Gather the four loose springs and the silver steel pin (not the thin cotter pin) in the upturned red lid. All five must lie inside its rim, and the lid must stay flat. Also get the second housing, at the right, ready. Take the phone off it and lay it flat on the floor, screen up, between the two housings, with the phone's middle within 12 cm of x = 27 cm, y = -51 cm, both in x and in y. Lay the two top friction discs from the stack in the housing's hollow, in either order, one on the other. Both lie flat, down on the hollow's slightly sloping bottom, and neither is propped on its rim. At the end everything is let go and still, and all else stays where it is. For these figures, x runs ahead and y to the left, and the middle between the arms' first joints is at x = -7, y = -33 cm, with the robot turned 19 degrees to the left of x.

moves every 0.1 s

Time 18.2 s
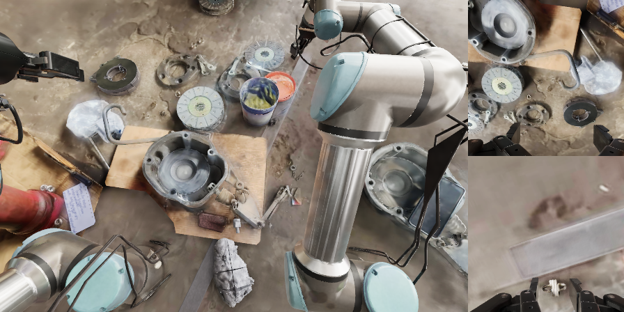C568 R555683435490599510430500429033 L408588327502588548400501501087

R499501499500500499460
R499501499500500499473
R499501499500500499474
R499501499499500500474
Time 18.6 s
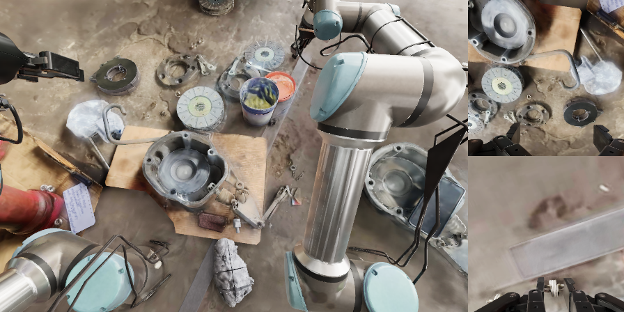C568 R555683435490599510430500429026 L408588327502588548400501501087

hold
hold
hold
hold
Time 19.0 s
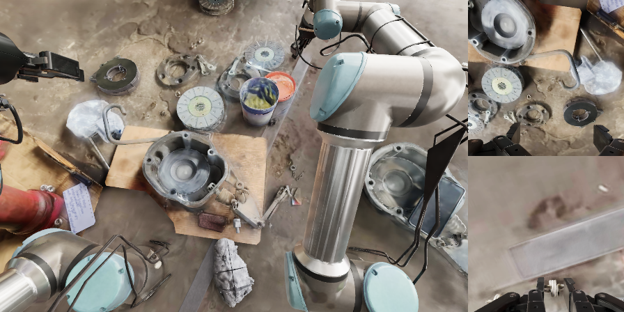C568 R555683435490599510430500429026 L408588327502588548400501501087

R500494499
R501487498
R502471498
R503455498
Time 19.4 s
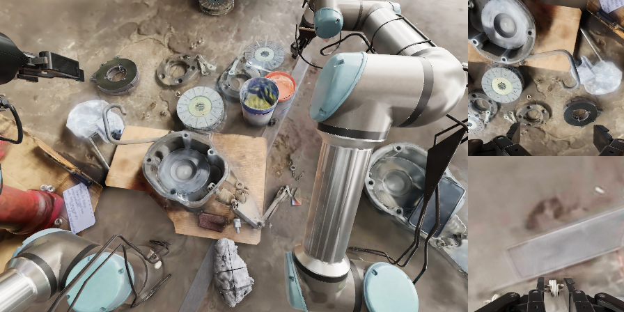C568 R555681434489599508430498429026 L408588327502588548400501501087

R503451500
R503453500
R502465500
R502476500
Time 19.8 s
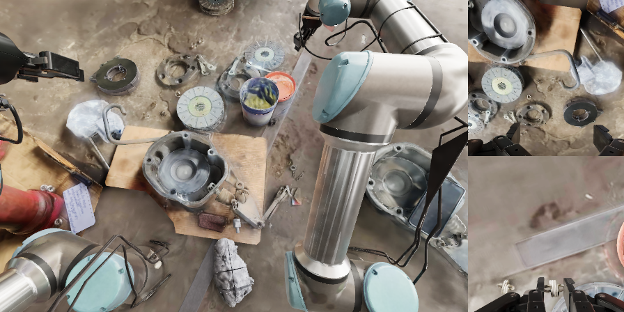C568 R556671434489599508430498429026 L408588327502588548400501501087

R501485500
R501491501
R501493501
R501494501
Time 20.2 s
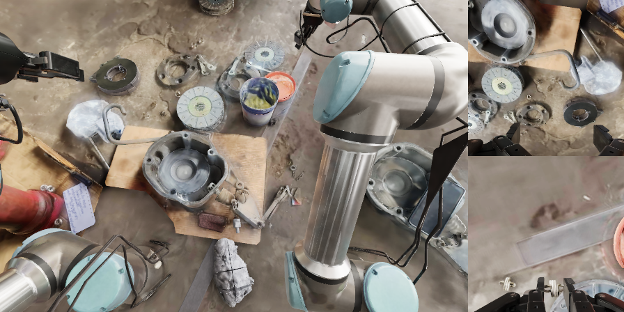C568 R556670434489599508430499429026 L408588327502588548400501501087

R501495501
R501495501
R501495501
R501496501
R501497501
R501498501
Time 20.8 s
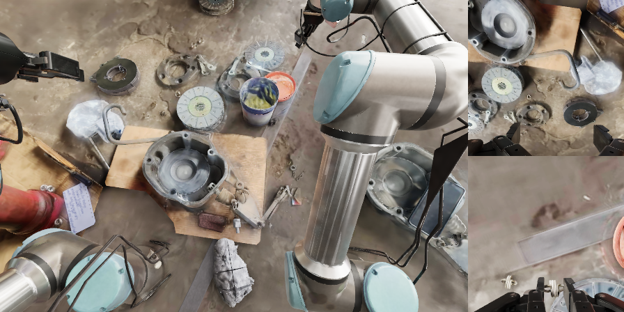C568 R556668434490599509430499429026 L408588327502588548400501501087

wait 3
R497500495500505499490
R494500490499511499490
R486499478497525499490
R478499466495537499490
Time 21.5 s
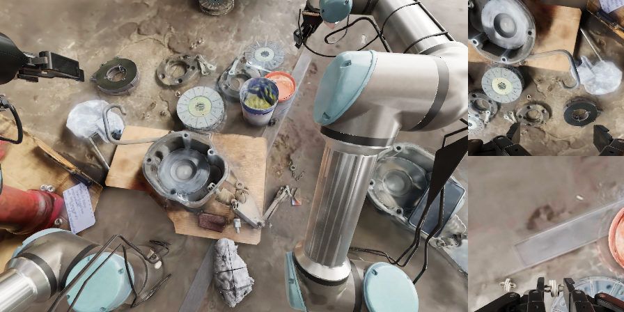C568 R555668433491599509426499433026 L408588327502588548400501501087

R473498457494547499490
R469498451493554498490
R467498447493558498490
R466499445492560498490
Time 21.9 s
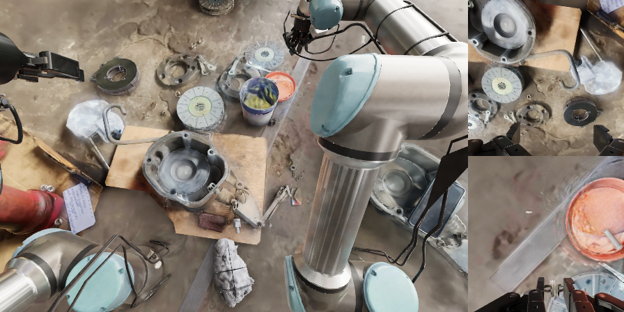C568 R549667422495600507405498468026 L408588327502588548400501501087

R467507446493559498490
R468516447493558498490
R474530458494546499490
R480542468496535499490
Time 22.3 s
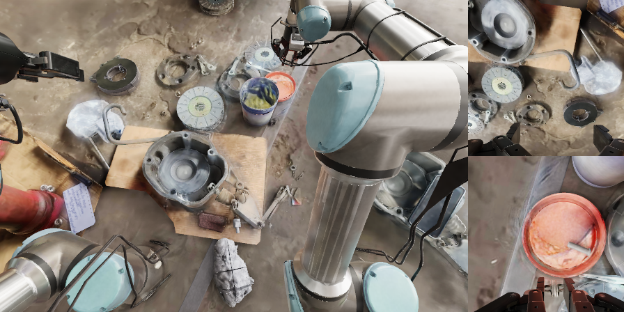C568 R541670409499600502402499520026 L408588327502588548400501501087

R487542479497522499490
R493539487498512500490
R496531492498506500490
R498523495499503500490
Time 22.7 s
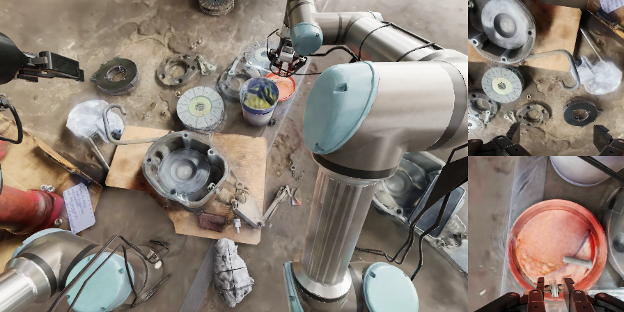C568 R539678405500600501406500534026 L408588327502588548400501501087

R498516497
R498511498
R499508498499500500514
R499506498499500500511
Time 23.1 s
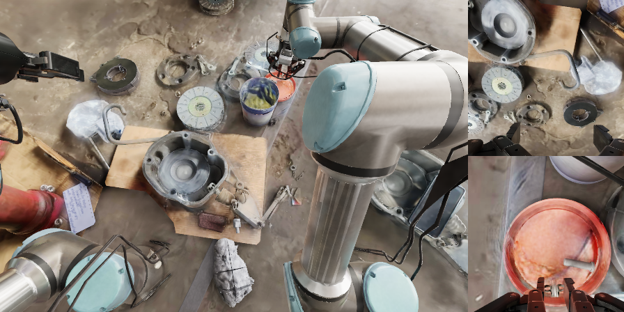C568 R538680405500600501406500534026 L408588327502588548400501501087

R499505498499500500511
R499504498499500500511
R499504499499500500510
R499504499
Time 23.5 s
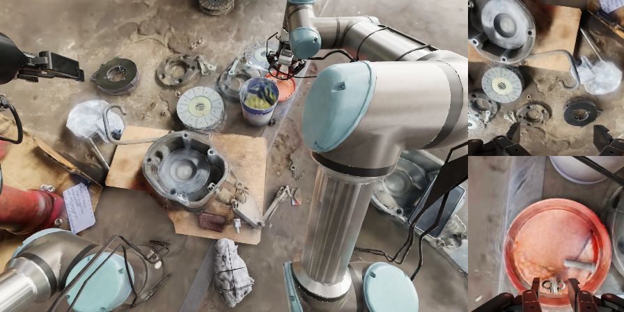C568 R538681405500600500406500534036 L408588327502588548400501501087

R499504499
R499503499
R499503499
R499503499
R499502499
hold
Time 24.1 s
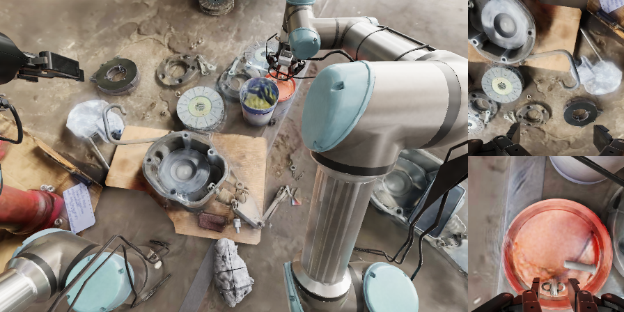C568 R538682405500600500406500534036 L408588327502588548400501501087

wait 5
R500493500
R500486500
R503472504501498500517
R506459509502496500517
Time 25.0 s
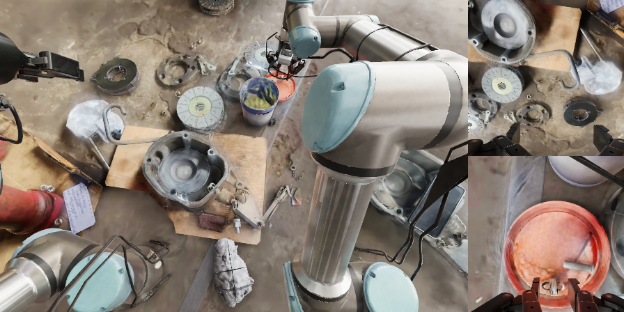C568 R538680405500600499406500534036 L408588327502588548400501501087

R516459526505487500517
R527463541508479500517
R538468559511469501508
R547473573513462501500
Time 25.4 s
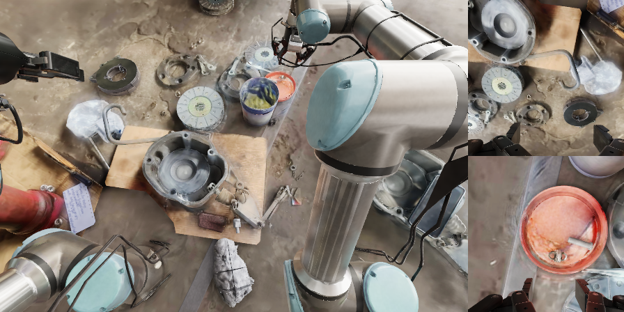C568 R542671411500600504403499523054 L408588327502588548400501501087

R552477582515457501500
R556478587516454501500
R554480583516456500500
R551482578515459500500
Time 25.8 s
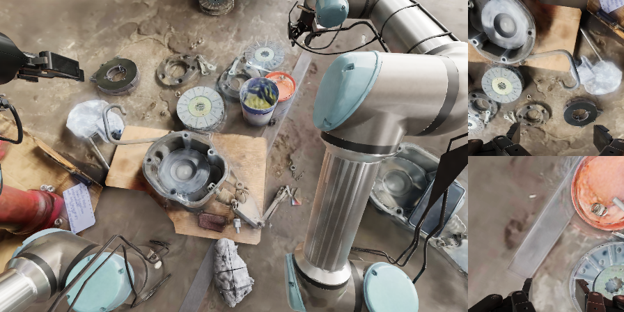C568 R556665433494598516402497482054 L408588327502588548400501501087

R541486562512467500500
R532489547509475500500
R521493530506484500500
R512496518503491500500
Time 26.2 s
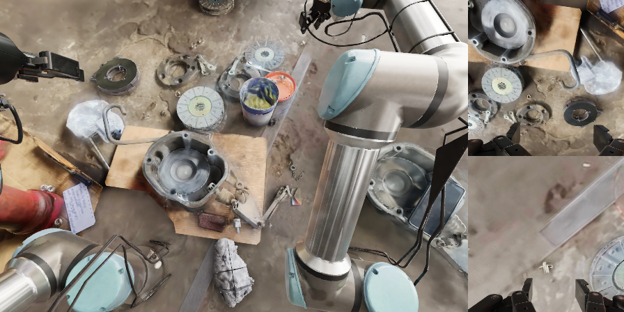C568 R564662445490597522408499461054 L408588327502588548400501501087

R507498509502495500500
R503499505
R502500502
hold
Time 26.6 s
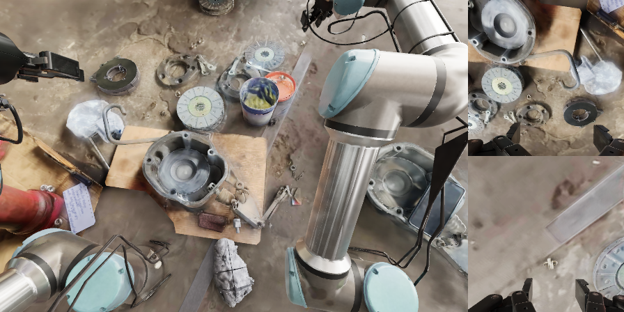C568 R565662448489597523410500457054 L408588327502588548400501501087

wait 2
R501507501
R500513502
R499531504
R498546505499501500500
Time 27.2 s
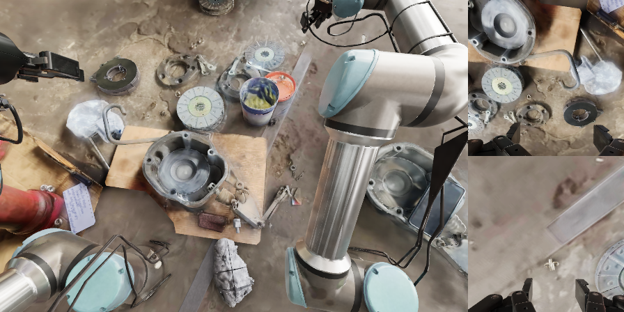C568 R565665448489597524410500457054 L408588327502588548400501501087

R497553506
R496555507
R496547507
R496538506
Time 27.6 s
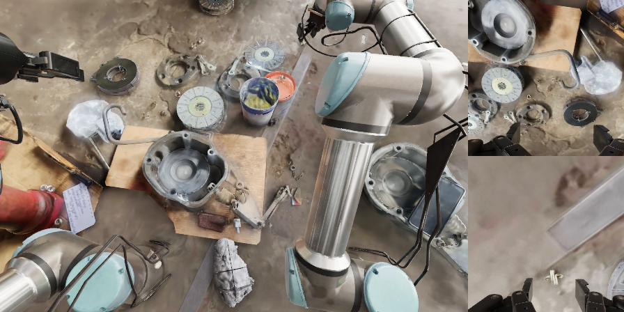C568 R565677450489597523410500457054 L408588327502588548400501501087

R497527504
R497518503
R498511502
R498506501
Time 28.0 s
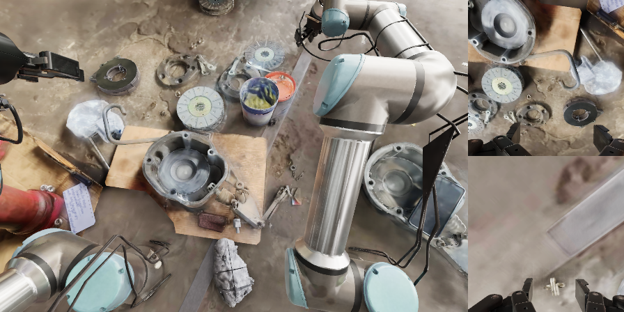C568 R564682451489597523409500458054 L408588327502588548400501501087

R499503501501500500460
R499501501501500500460
R499501501500500500460
hold
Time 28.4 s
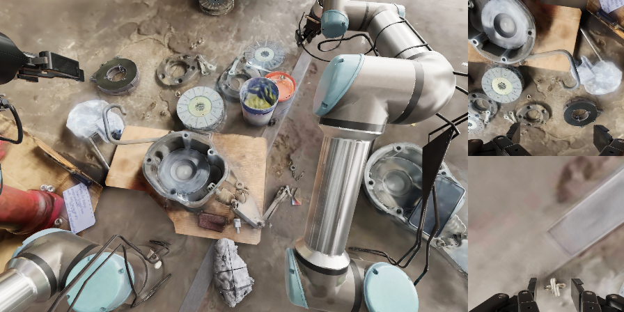C568 R564683451489597523409500458037 L408588327502588548400501501087

R499500500500500500460
R499500500500500500470
R499500500500500500472
R499500500500500500472
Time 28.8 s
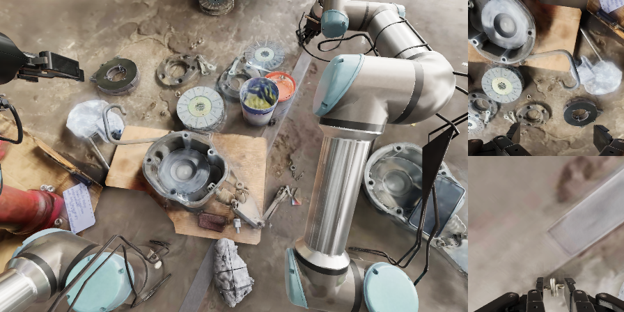C568 R564683451489597523409500458028 L408588327502588548400501501087

R499500500500500500472
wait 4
R501494498
R502487496
R502471495
R503456494
R503454495
R503455496
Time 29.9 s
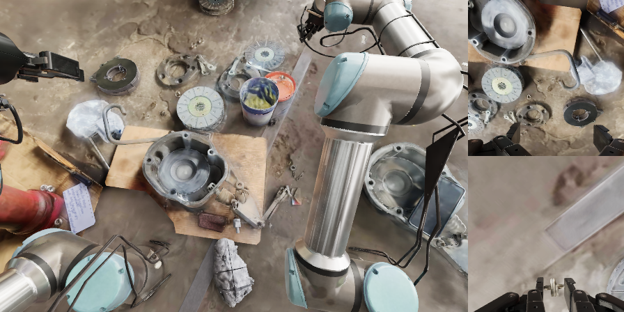C568 R564676450489597523409500458027 L408588327502588548400501501087

R503466498
R502477499
R502486500
R502491500
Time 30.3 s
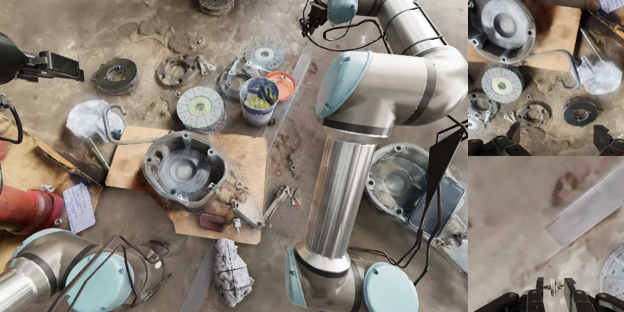C568 R564669449489597523409500458027 L408588327502588548400501501087

R502494500
R502496500
R501497500
R501498500
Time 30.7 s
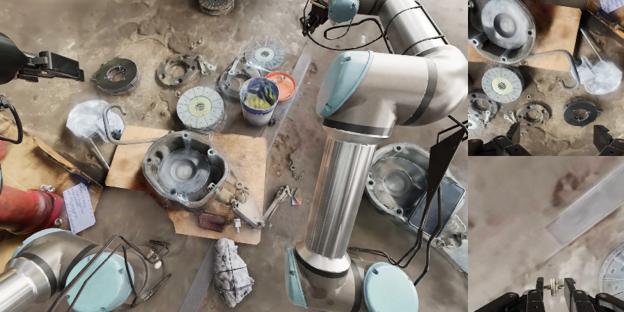C568 R564668449489597523409500458027 L408588327502588548400501501087

hold
hold
hold
hold
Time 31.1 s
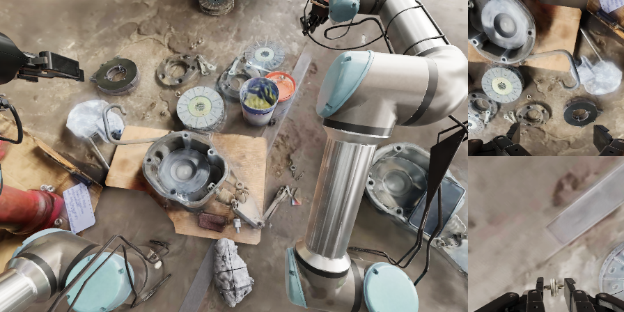C568 R564668449489597523409500458027 L408588327502588548400501501087

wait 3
R497501493499500499490
R495501485
R488502463495499498490
R481503443493498496490
R472504422490497495490
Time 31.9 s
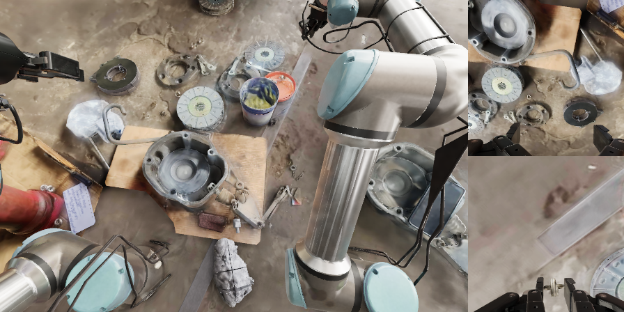C568 R562668442490597520410500457027 L408588327502588548400501501087

R466504407488496494490
R459502399487495493490
R455499394487495493490
R451500401488495493490
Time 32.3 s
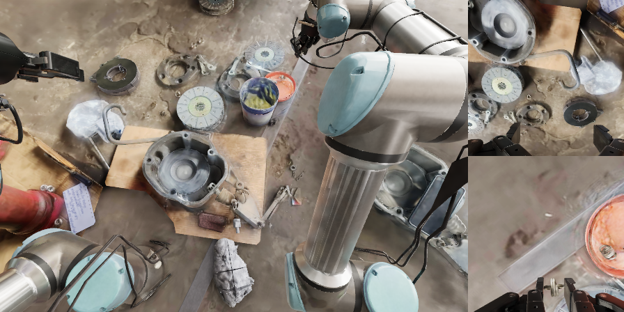C568 R555669422494599511411500454027 L408588327502588548400501501087

R448501409488496494490
R456517430491497495490
R465531448493497496490
R477537467496498498490
